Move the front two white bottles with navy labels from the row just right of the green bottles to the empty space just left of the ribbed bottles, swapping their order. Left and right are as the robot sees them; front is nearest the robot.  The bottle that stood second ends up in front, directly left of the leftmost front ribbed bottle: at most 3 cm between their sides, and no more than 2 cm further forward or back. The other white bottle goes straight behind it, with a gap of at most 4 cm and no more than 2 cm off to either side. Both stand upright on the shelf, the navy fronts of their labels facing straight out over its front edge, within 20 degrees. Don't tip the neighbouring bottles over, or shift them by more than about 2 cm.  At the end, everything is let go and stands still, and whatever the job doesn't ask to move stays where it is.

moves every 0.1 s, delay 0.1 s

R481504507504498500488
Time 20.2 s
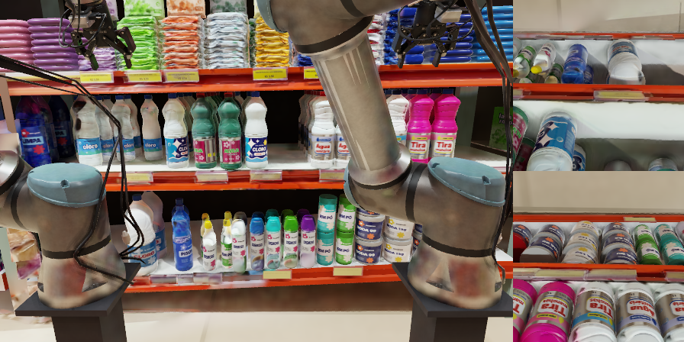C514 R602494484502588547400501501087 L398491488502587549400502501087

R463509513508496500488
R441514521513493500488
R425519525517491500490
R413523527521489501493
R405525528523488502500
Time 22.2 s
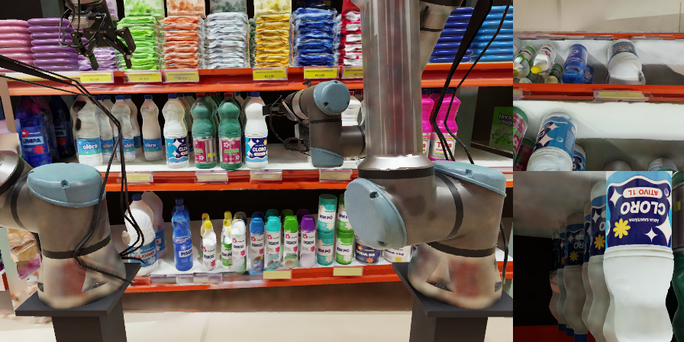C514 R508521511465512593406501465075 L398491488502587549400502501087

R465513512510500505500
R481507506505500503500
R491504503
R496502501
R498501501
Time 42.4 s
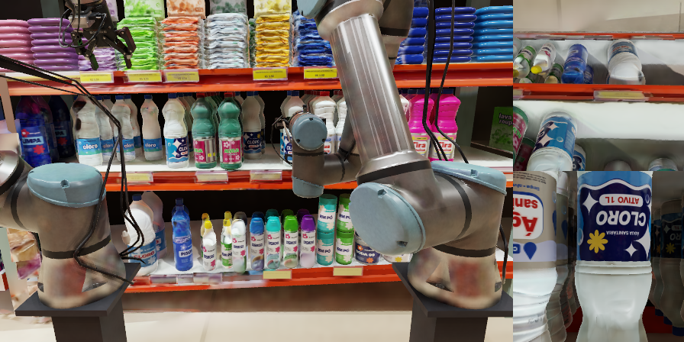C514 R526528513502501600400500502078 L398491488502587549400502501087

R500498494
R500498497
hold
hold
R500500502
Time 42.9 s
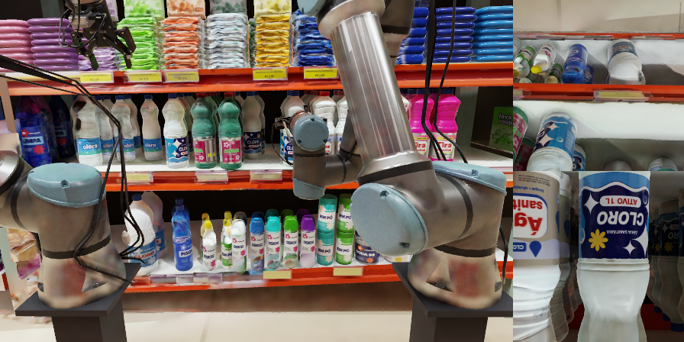C514 R527527510502500600400500502078 L398491488502587549400502501087

R500500502
R500500502
R500501502
hold
hold
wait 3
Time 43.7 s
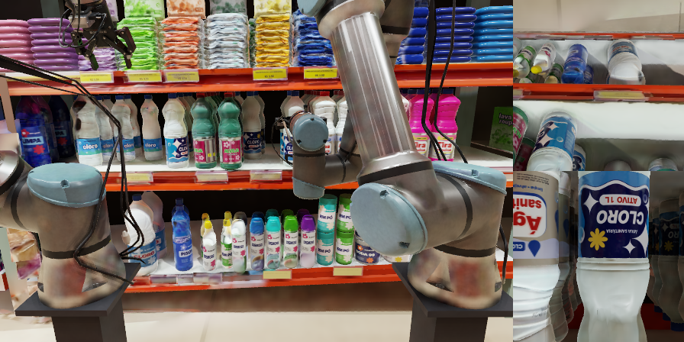C514 R526527510502500600400500502078 L398491488502587549400502501087

hold
hold
hold
hold
hold
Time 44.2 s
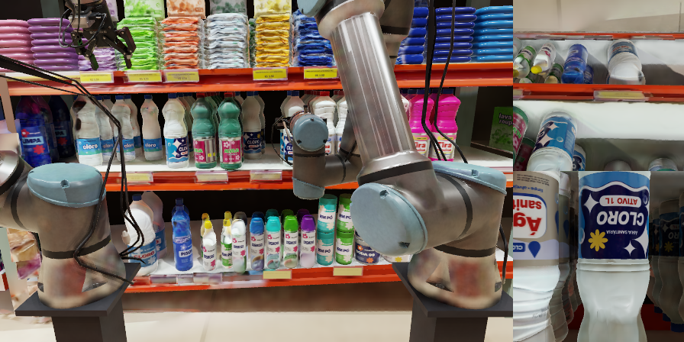C514 R526527510502500600400500502078 L398491488502587549400502501087

done
